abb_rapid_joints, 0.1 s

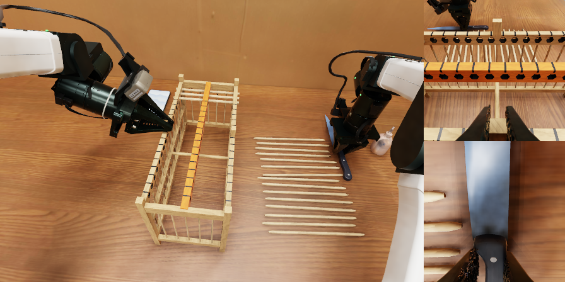R joints -13 142 119 -68 1 -13, 460 -362 17, -2 0 -100, 0 -100 0, 20. L joints -3 110 83 -62 66 89, 352 79 187, -3 -91 -40, -100 4 0, 12. Camera 23 -31 523, 66 3 -75, 7 -100 2
T_ROB_R: MoveAbsJ [-12.8,142.1,118.6,-67.6,0.7,-13.3], vmax, fine, tool0;
T_ROB_R: g_MoveTo 19.8;
T_ROB_L: MoveAbsJ [-2.7,110.1,83.0,-61.7,66.2,88.8], vmax, fine, tool0;
T_ROB_L: g_MoveTo 12.0;

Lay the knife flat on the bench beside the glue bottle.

T_ROB_R: MoveAbsJ [-13.3,138.0,118.0,-67.6,0.4,-13.4], vmax, fine, tool0;
T_ROB_R: g_MoveTo 0.0;
T_ROB_L: MoveAbsJ [-2.7,111.5,83.9,-63.3,65.3,89.9], vmax, fine, tool0;
T_ROB_L: g_MoveTo 0.0;
